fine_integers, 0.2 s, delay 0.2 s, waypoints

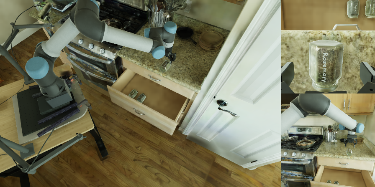R 787 -146 111, 0 0 -100, -51 86 0, 85. Camera 230 -829 1017, 24 48 -84, 88 -47 -1
78689,-14616,11133,8247,-30302,-11,8473

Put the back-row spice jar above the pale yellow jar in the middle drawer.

80543,-13923,11690,8239,-30290,15,8478
